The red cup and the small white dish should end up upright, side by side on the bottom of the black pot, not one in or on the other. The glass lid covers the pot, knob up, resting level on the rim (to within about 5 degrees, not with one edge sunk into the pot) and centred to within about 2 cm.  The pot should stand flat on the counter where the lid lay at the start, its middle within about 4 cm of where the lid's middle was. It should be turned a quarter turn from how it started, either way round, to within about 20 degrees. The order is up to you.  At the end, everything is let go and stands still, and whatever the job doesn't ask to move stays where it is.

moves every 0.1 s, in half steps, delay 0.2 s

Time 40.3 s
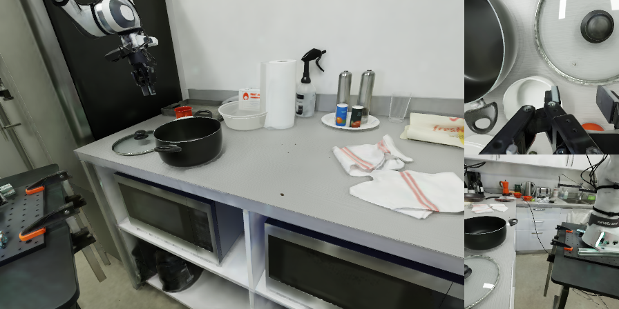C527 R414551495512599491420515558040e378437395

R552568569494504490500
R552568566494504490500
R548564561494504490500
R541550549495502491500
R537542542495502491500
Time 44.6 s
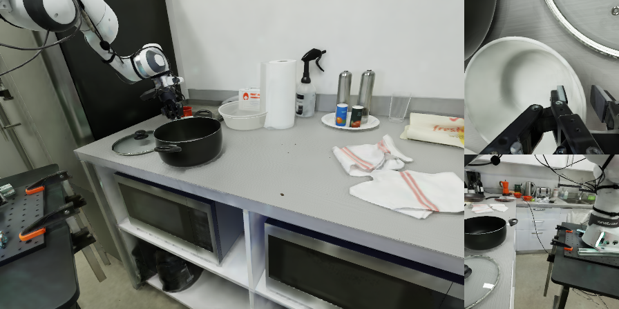C527 R432588507520597483422526558020e384474415

R500504503504500502489
R497502500501500502493
R496502498501500502493
R496502498501500502493
R496502498
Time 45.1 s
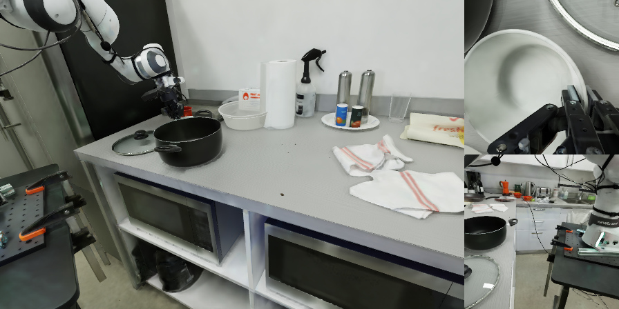C527 R433588509520597486422524558007e384474415

R496502498
R495502497
R495502497
R477498514
R461490528
R453456534500508500493
R453422537500516500493
R473378515497528500493
R490342488496536501493
R505336459494538499493
R511346441494538499493
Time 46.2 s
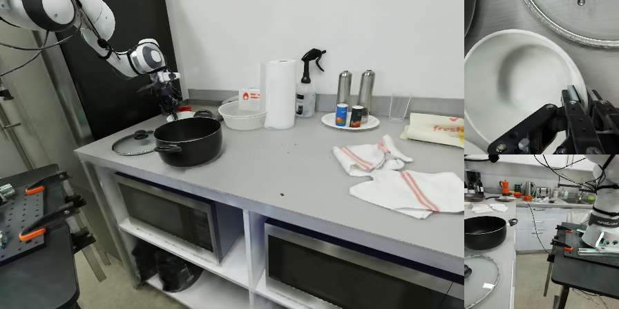C527 R427579514518597487426523563007e382471415

R513374422493536501493
R511396407493536501493
R511414397493536501493
R511420392493536501493
R510426387493536501493
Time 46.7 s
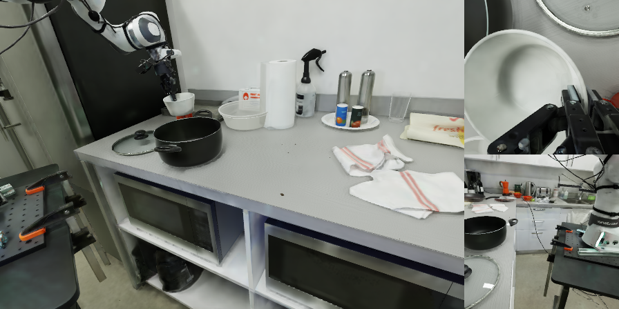C527 R433559506516598484439522576007e383458409

R511430385494534502493
R512438383494534502493
R512446383496534501493
R513454385497534500493
R513462388497532500493
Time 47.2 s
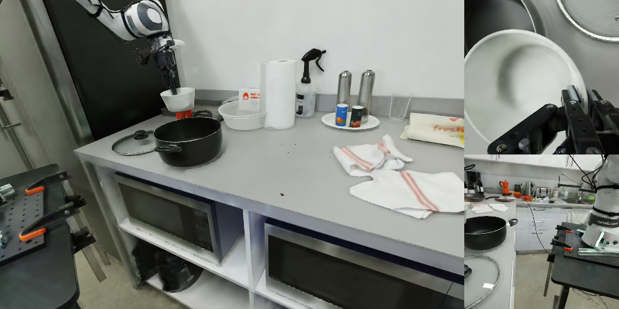C527 R439551489512597480453524585007e383446400

R513470388500530500493
R513476390500530500493
R513486393500528500493
R510490403500526500493
R504490424500522500493
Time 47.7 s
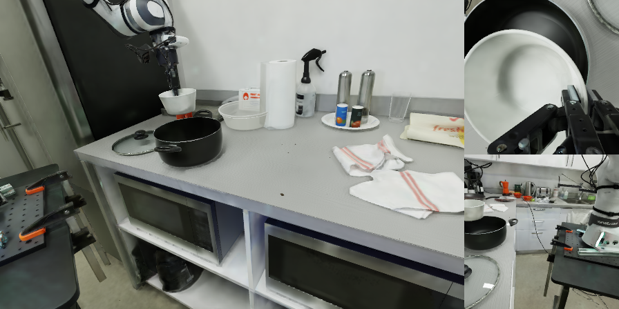C527 R445550471509597477466525591007e384437392

R498494439501518502493
R494496453503516500493
R494496461502514499493
R495496465502512499493
R496492470500510500493
